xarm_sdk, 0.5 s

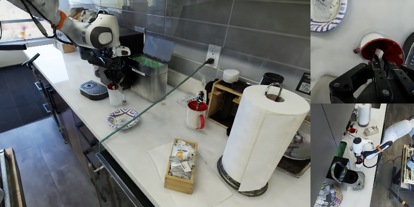R 612 209 108, 0 0 -100, -34 94 0, 9. Camera 248 -577 540, 53 66 -54, 78 -62 1
arm.set_servo_cartesian([612.2, 209.0, 107.9, 180.0, 0.3, -160.0])
arm.set_gripper_position(90)

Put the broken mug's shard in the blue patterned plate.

arm.set_servo_cartesian([602.9, 192.1, 207.6, 176.2, 0.9, -167.0])
arm.set_gripper_position(0)
